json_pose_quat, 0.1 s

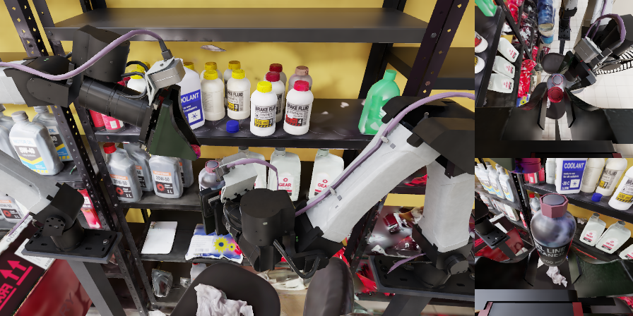R 33 49 50, 81 59 -1, 59 -81 1, 52. L 39 86 170, 6 -92 -39, -100 -6 -1, 31. Camera -381 -48 460, 80 10 -59, 12 -99 -1
{"right": {"position": [0.033, 0.049, 0.050], "rotation": [0.211, -0.676, -0.224, -0.669], "gripper": 0.052}, "left": {"position": [0.039, 0.086, 0.170], "rotation": [0.377, 0.605, -0.574, 0.403], "gripper": 0.031}}

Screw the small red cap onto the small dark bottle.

{"right": {"position": [0.030, 0.047, 0.046], "rotation": [0.202, -0.679, -0.226, -0.669], "gripper": 0.011}, "left": {"gripper": 0.000}}
